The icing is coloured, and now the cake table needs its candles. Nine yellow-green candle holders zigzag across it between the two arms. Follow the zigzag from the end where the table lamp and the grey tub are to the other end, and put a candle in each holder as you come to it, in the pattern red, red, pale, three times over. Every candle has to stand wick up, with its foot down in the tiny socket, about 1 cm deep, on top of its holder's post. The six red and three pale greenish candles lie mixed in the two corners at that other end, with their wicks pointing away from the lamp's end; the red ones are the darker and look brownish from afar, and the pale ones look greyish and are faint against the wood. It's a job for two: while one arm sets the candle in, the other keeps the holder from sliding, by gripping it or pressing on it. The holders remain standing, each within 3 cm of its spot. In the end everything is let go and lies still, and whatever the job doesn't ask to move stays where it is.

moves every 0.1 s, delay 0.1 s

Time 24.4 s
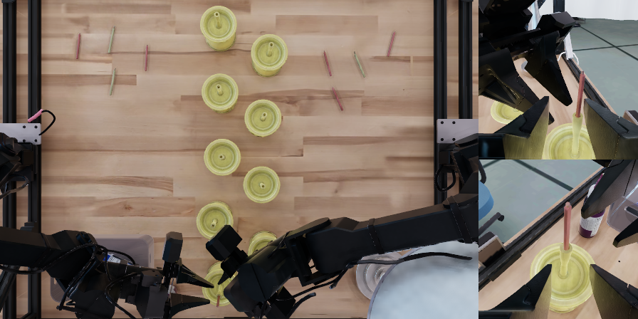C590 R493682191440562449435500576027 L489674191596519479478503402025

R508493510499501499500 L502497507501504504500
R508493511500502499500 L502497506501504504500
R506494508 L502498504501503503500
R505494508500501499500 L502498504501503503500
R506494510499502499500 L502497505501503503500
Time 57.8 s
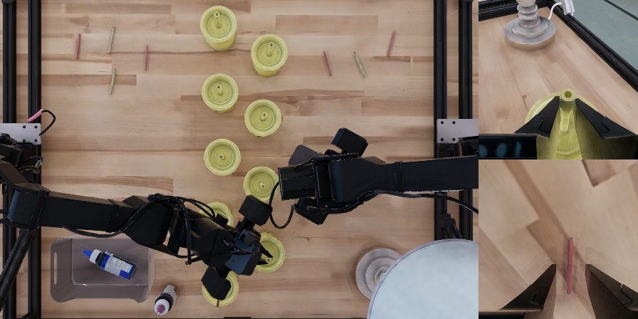C590 R546708242508600499549497587021 L515685203576550458452500412009

R501505500
R501505500
R501504500
R501504500500500499495
R501505500500500499495
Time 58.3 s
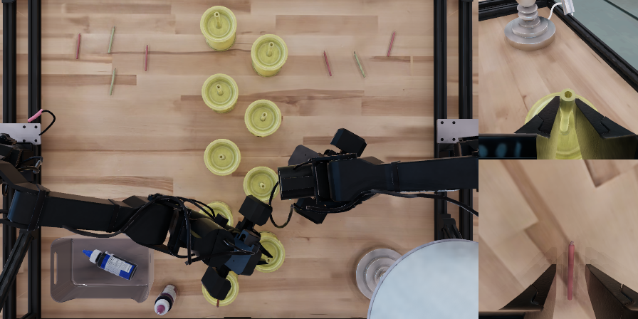C590 R546710242508600499549497587020 L515685203576550458452500412009

R500504500
R500503500
R500502500
R500502500500500500494
R501502500500500500494
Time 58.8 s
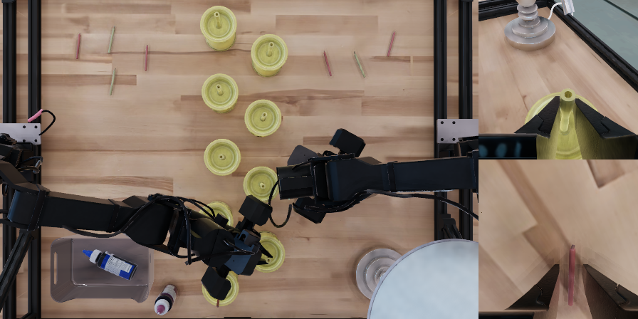C590 R546711242509600499549496587016 L515685203576550458452500412009

R501501500500500500485
R501501500500500500488
hold
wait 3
R500500500500500500514
R500500500500500500507
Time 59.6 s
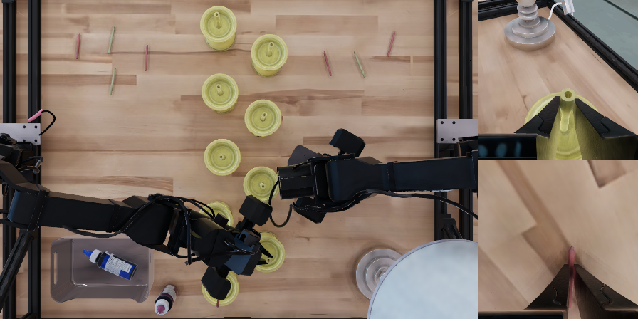C590 R546712242509600499549496587004 L515685203576550458452500412009

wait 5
R500500500
R500501500
R500501500
R501502500
hold
hold
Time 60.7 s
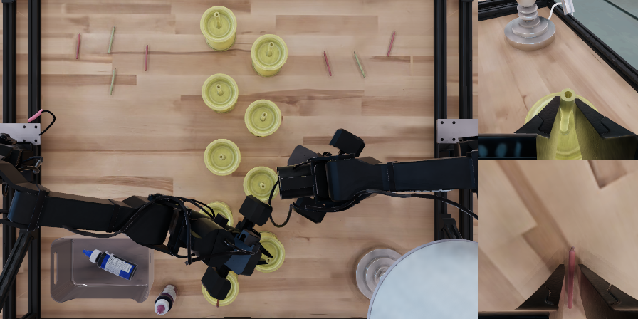C590 R546712242508600499549497587009 L515685203576550458452500412009

R501501500500499499490
R501501501500500499490
hold
hold
hold
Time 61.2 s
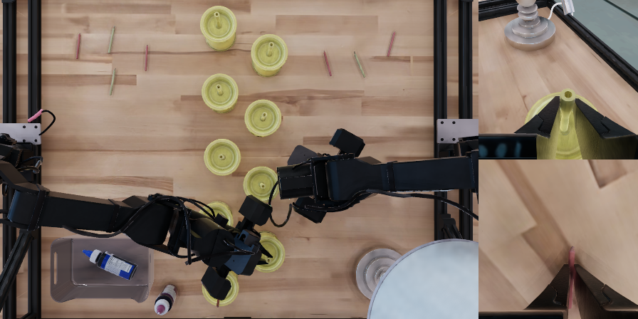C590 R546712242509600499549497587003 L515685203576550458452500412009

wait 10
R500495500501499501497
R500490499
R497486498500498503497
R495485498500497506497
R495486498500496507497
R493486496500494510497
R491487495500492512497
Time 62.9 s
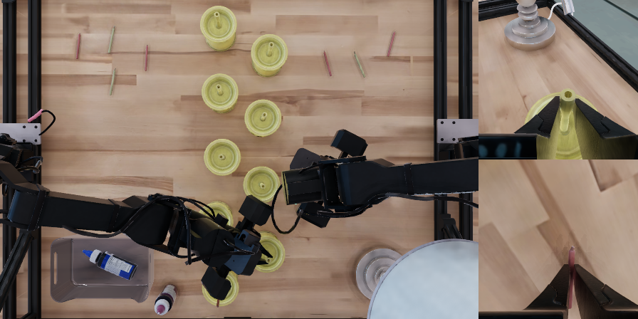C590 R544706241501600500545500589003 L515685203576550458452500412009

R492490496500493511497
R491490496501493511497
R491490495501492512497
R492491495500494511497
R492491495500493511497
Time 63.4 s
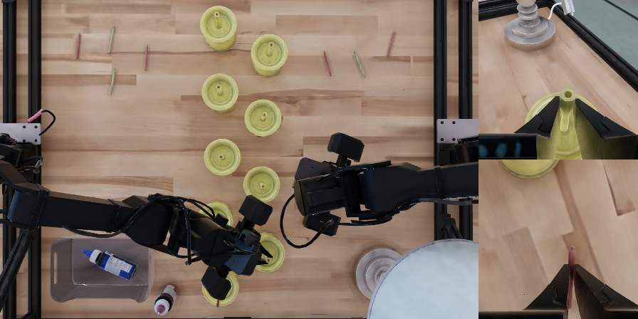C590 R540701239481598499532507594003 L515685203576550458452500412009

R490489495500492513497
R492490496500493511497
R492490496500493511497
R491489495500493513497
R492491495501494512497
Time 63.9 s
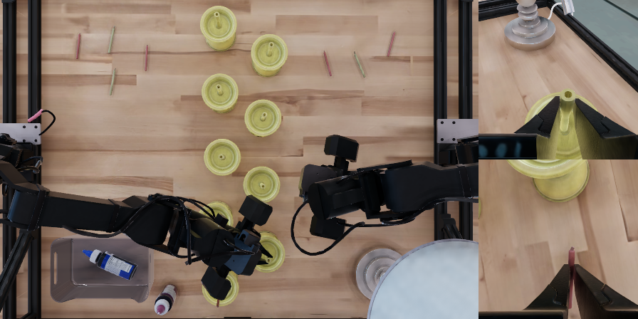C590 R536697237463593495519513597003 L515685203576550458452500412009

R492491495501493511497
R491489495500492512497
R492490496500493511497
R492490495500493511497
R491489494500493512497
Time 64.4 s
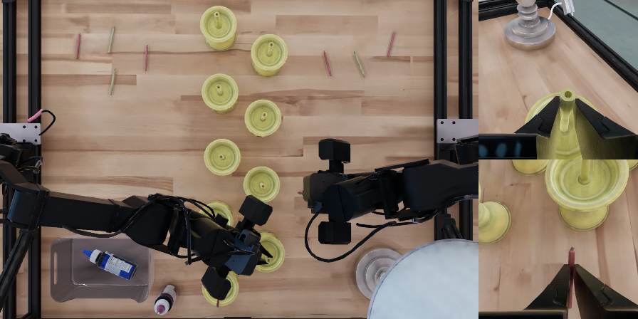C590 R532692234447584490504514599003 L515685203576550458452500412009

R492490494500493512497
R493490493500494511497
R494489492501494510497
R493488490501493511497
R496492494500495508497
